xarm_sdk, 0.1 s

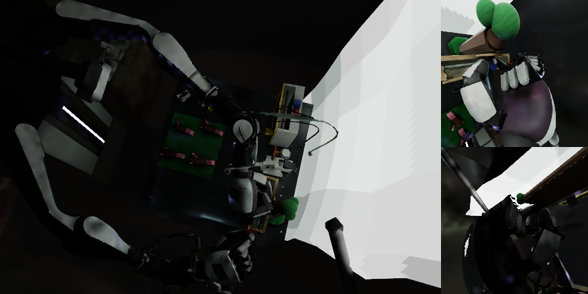R 592 -237 183, 30 93 -22, -64 3 -77, 14, tips 20 91 71, 20 51 75, 16 74 8, 35 72 0, 52 73 -14. L 620 -140 204, 35 0 -94, -2 -100 -1, 18, tips 33 -90 67, 30 -44 68, 21 -72 11, 36 -69 -3, 50 -67 -14. Camera 531 -268 1162, -7 25 -97, 97 26 0
right.set_servo_cartesian([591.9, -237.0, 182.6, -105.7, 36.9, -27.7])
right.set_gripper_position(126)
right.move_thumb(20.2, 90.9, 70.9)
right.move_index(20.1, 51.5, 75.4)
right.move_middle(15.9, 74.3, 8.5)
right.move_ring(35.2, 72.4, -0.4)
right.move_little(51.5, 73.1, -14.1)
left.set_servo_cartesian([619.5, -140.2, 203.6, -179.5, -20.2, -1.3])
left.set_gripper_position(161)
left.move_thumb(32.9, -89.9, 66.6)
left.move_index(30.3, -44.1, 68.5)
left.move_middle(20.5, -71.8, 11.5)
left.move_ring(35.6, -69.5, -3.0)
left.move_little(50.0, -67.5, -14.4)

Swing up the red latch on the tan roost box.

right.set_servo_cartesian([593.0, -237.5, 186.5, -110.7, 44.3, -30.9])
right.set_gripper_position(0)
right.move_thumb(20.2, 91.0, 70.9)
left.set_servo_cartesian([618.3, -141.6, 203.4, -179.5, -20.0, -1.5])
left.set_gripper_position(0)
left.move_thumb(32.9, -89.8, 66.5)
left.move_index(30.3, -44.2, 68.4)
